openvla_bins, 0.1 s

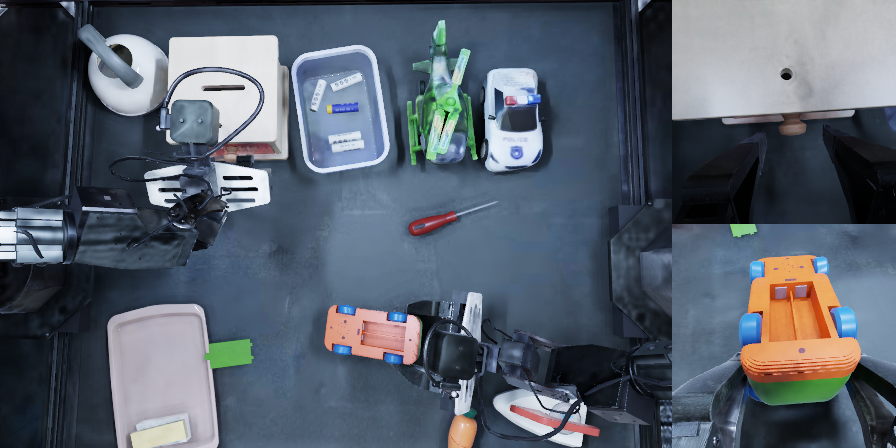R 85 156 687, -80 -7 59, 16 -98 10, 60. L -150 -87 696, 5 -47 88, 100 0 -5, 45. Camera 749, -4 -11 -99

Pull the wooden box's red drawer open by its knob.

128 128 128 128 128 128 75 129 126 130 128 128 128 181
